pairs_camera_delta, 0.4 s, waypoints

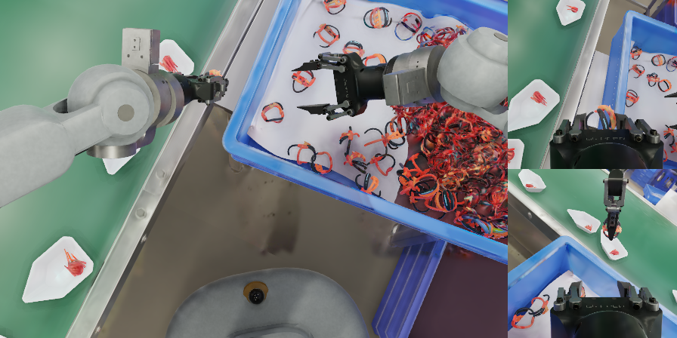R 73 -129 921, -72 -3 70, -16 -96 -21, 56. L -67 -143 928, 34 -25 91, 94 13 -31, 44. Camera 1055, 0 -16 -99

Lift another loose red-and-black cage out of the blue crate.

R: position x=+38 y=-57 z=+85 rotation rx=-13.7 ry=+8.5 rz=-21.4 grip=-1 | L: position x=-76 y=-30 z=+64 rotation rx=-9.9 ry=-8.1 rz=-18.6 grip=-44
